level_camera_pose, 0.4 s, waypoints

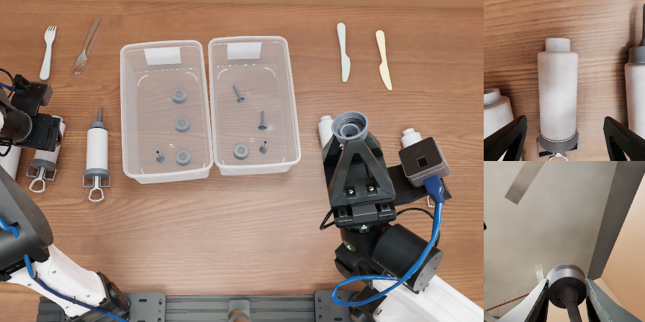R 129 381 157, -30 -87 39, 3 40 92, 32. L -384 812 320, 2 98 18, 99 0 -11, 65. Camera 892, 4 95 32, 100 -4 0
R532595289470413539503540592032 L404703330502598518599500489065

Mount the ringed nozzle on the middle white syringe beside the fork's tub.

R532595289469413539503540592025 L402704331502598519600499491065
